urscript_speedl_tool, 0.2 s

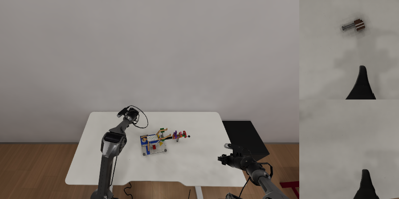R 436 835 265, 1 91 41, 98 7 -17, 42. L -177 894 562, -26 93 27, 66 -3 75, 50. Camera 1019, -1 75 67, 100 2 0

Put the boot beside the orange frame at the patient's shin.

speedl(in_tool([0.000, 0.000, 0.000, 0.00, 0.00, 0.00]), a=5) # right
rq_move(145) # right
speedl(in_tool([0.044, -0.033, 0.163, 0.14, 0.19, -0.91]), a=5) # left
rq_move(127) # left
